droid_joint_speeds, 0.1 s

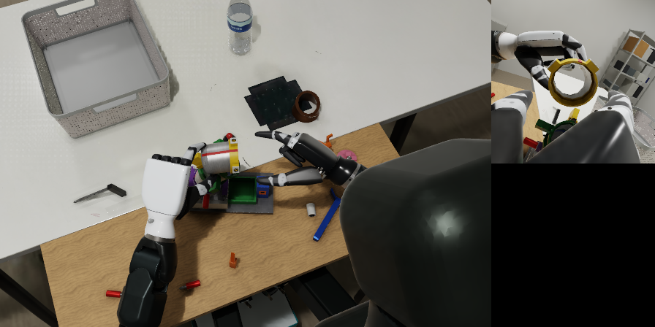R joints -23 3 -9 -21 -27 3 46, 436 -23 245, 32 94 7, 84 -32 44, 74, tips -18 24 217, -11 112 212, -21 60 145, -42 70 137, -64 81 133. L joints -27 29 -25 -11 39 -3 11, 467 68 241, 32 -93 -17, 60 6 80, 57, tips 22 77 187, 16 152 183, 26 99 132, 45 106 120, 66 117 112. Camera -4 184 1107, 44 -18 -88, -38 -93 0

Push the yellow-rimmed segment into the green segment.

[-0.05, -0.11, 0.22, 0.08, 0.13, 0.05, -0.15, 0.21, 0.000, 0.000, 0.000, 0.000, 0.000, 0.000, 0.000, 0.000, 0.000, 0.000, 0.000, 0.000, 0.000, 0.000, 0.000, 0.00, 0.00, 0.00, 0.00, 0.00, 0.00, 0.00, 0.90, 0.000, 0.000, 0.000, 0.000, 0.000, 0.000, 0.000, 0.000, 0.000, 0.000, 0.000, 0.000, 0.000, 0.000, 0.000]
